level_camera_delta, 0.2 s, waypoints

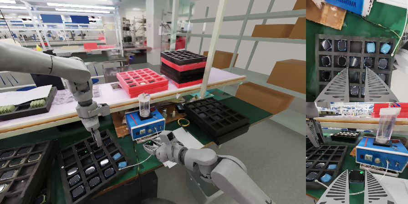R -20 536 463, -60 47 65, 74 0 68, 45. L -300 522 470, -2 100 -1, 68 1 -73, 45. Base. Camera 671, 0 51 86, 100 0 0

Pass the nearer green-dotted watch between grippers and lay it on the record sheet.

R584507528500517500496 L416518507500500500501 B500500500
